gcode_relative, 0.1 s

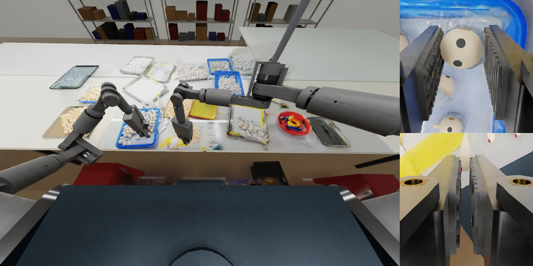R 383 82 63, -2 -1 -100, -49 -87 2, 4. L 433 318 77, 1 -7 -100, -99 -12 0, 23. Base. Head 0 57. Camera 62 2 666, 54 -1 -84, 0 -100 1

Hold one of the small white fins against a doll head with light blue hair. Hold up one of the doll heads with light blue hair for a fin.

T1 G91 G1 X8.4 Y-18.0 Z13.6 A-0.1 B-0.1 C0.0 S0.0
T2 G91 G1 X-2.5 Y-20.3 Z14.0 A-0.2 B0.0 C-0.1 S17.4
